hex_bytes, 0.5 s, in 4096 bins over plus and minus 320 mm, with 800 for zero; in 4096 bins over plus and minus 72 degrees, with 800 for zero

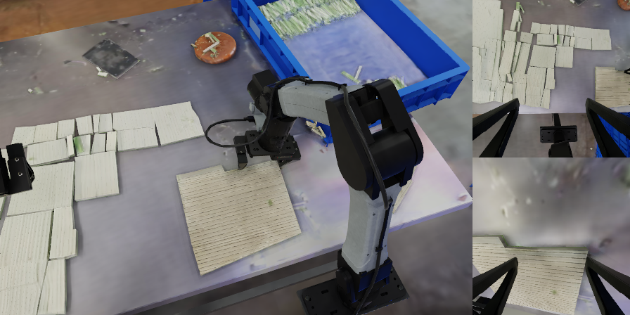R 58 782 489, -19 98 -2, 96 19 19, 98. L -362 506 282, -11 90 43, 96 -2 29, 98. Camera 813, 0 84 54, 100 0 0

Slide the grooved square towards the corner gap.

8586CA83E7F47C76D9000800800800800800800000
